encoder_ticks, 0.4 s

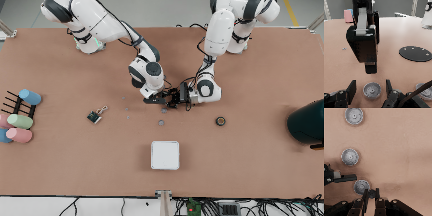R joints 34 38 15 -100 -12 137 59, 429 -22 51, -2 0 -100, -5 -100 0, 17. L joints -54 45 20 -116 -120 109 155, 431 16 31, -5 -94 -35, -100 5 -1, 57. Camera 855 22 1061, -33 -1 -94, -1 100 -1
2440,2483,2224,912,1909,3603,2723,17,1432,2564,2272,724,680,3292,3810,57

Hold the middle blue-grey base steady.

2442,2477,2223,907,1901,3604,2733,0,1430,2574,2268,731,672,3290,3809,57
